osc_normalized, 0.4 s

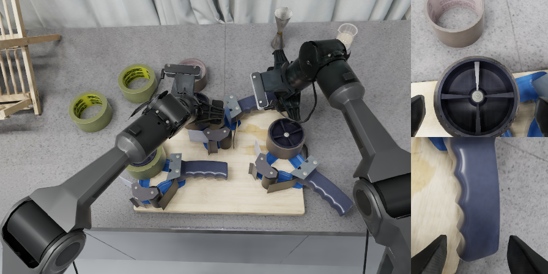R 451 -123 77, 28 25 -93, 92 20 34, 51. L 416 66 87, 59 -8 -81, -14 -99 -1, 98. Camera -3 -19 722, 47 7 -88, 3 -100 -7

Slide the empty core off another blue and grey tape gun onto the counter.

[0.009, 0.013, -0.051, -0.011, 0.021, 0.002, -0.05, 0.035, -0.004, -0.045, 0.000, 0.000, 0.000, -0.95]
